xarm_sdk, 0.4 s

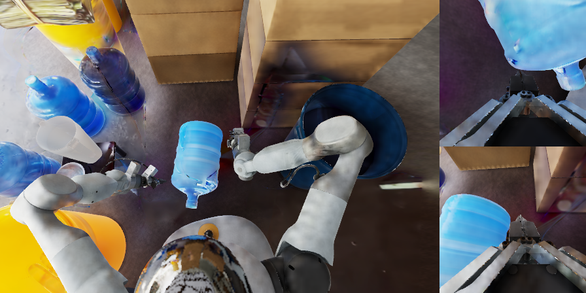R 545 -216 364, 74 -5 -67, -13 -99 -7, 0. L 417 180 188, 3 -55 -83, -69 -61 38, 0. Camera 141 -37 1352, 33 -9 -94, -22 -98 2
right.set_servo_cartesian([545.3, -215.7, 363.7, -174.2, -47.4, -11.9])
right.set_gripper_position(0)
left.set_servo_cartesian([417.5, 180.0, 187.6, 155.3, -23.8, -37.8])
left.set_gripper_position(0)

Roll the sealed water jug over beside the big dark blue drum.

right.set_servo_cartesian([531.7, -231.1, 410.0, -175.9, -48.9, -10.7])
left.set_servo_cartesian([471.4, 179.2, 206.7, 157.6, -25.1, -44.4])
